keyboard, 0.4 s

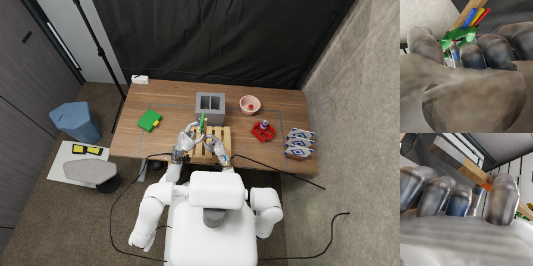R 33 1126 560, -94 -29 19, -19 0 -98, 11, tips -44 -158 215, -46 -192 218, -19 -163 136, 2 -167 131, 22 -172 125. L 11 936 522, 94 -19 29, -34 -30 89, 41, tips -44 137 216, -46 200 218, -11 152 137, 10 155 132, 31 158 127. Camera 1379, 0 88 48, 100 -1 0

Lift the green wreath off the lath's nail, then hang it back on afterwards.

R> x11 L> x41 thumb 6 12 -4 index 5 -12 -2
